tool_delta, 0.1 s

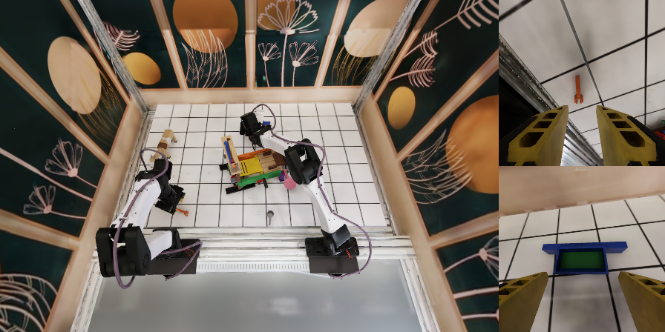R 18 903 752, 2 63 78, 99 7 -8, 92. L -302 880 338, 5 100 4, 39 -5 92, 34. Camera 951, -1 86 51, 100 1 0

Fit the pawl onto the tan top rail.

R500500500500500500501 L503490510507503497501
